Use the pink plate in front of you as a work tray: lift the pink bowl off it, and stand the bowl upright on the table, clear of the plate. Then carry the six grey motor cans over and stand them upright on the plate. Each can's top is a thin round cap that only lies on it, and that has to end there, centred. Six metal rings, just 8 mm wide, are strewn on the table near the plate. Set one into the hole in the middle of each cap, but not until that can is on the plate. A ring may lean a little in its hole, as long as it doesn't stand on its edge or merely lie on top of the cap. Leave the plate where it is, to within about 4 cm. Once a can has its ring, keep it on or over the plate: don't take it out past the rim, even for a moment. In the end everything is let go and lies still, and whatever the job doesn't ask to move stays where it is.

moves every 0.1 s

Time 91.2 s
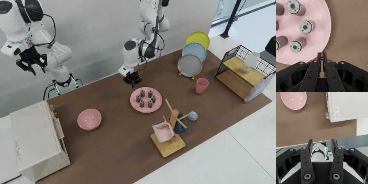C551 R377674419500600500406500465044e330644519 L495751462503600499400503502007e530644569

L512500467501501503493
L512500469
L510499472
L510498473
L510497474
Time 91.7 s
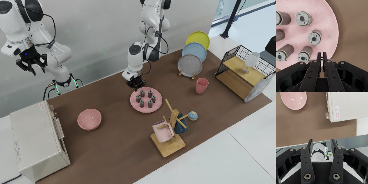C551 R377674419500600500406500465044e330644519 L500753456501600500400501501007e532646564

L510497475
L507497478
L506497479
L507498480
L508498479
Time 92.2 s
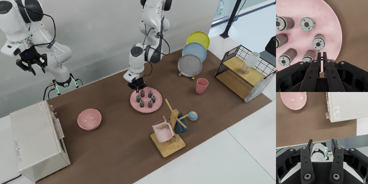C551 R377674419500600500406500465044e330644519 L502754453501600500400501501007e532647562

L509498479
L507497480
L505497482
L503496484
L502495485
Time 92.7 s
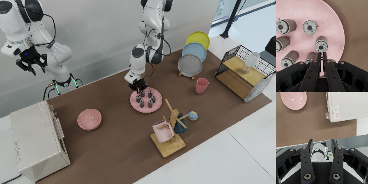C551 R377674419500600500406500465044e330644519 L503754452501600500400501501007e533648561

L502495485
L502495485
L502496486
L501497489
L500499494
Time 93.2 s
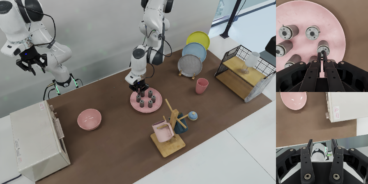C551 R377674419500600500406500465044e330644519 L505753448501600500400501502007e533649559

L498499498
L498499501
L498498502
L499498502
L501498502
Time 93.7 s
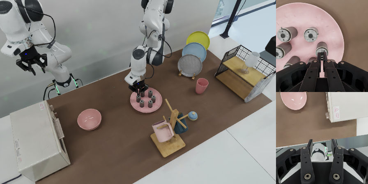C551 R377674419500600500406500465044e330644519 L504754447500600500400500503007e534650558

L501499502
L502499502
L501499502
L501499502
L501499502
L501502502
L501505502
L500508502
L500511503
L500512502
L500512500
L499511499
L499510497
